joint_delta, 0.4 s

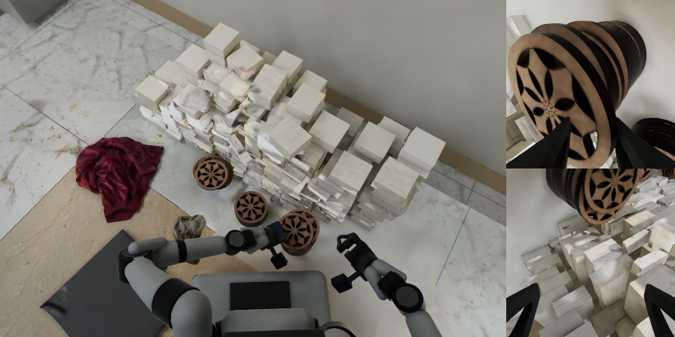R joints -102 126 -116 -139 -47 -23 -29, 227 -262 382, 55 17 -82, 57 64 52, 89. L joints -45 39 -86 -114 -51 7 -33, 313 -82 193, 20 -55 -81, -27 77 -59, 36. Camera 44 42 1382, 41 -2 -91, -2 -100 1

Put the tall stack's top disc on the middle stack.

R500500500500500500500501 L478525499464518505475464
